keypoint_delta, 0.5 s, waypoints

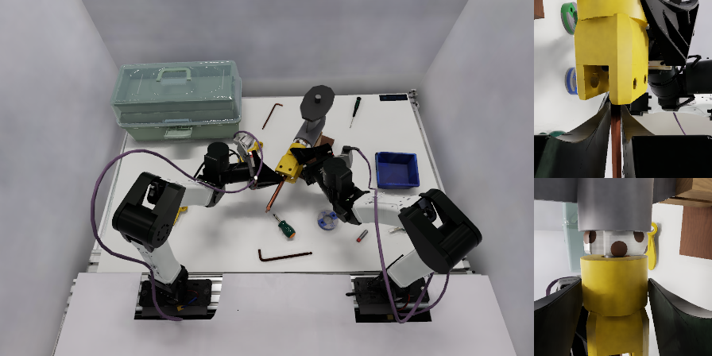R 75 794 533, -33 23 91, 29 95 -14, 62. L 16 796 458, 96 17 23, 20 -97 -13, 10. Camera 946, -2 87 50, 100 2 0

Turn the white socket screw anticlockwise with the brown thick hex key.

R505526499509450493469448515 L500500500498510501502490499
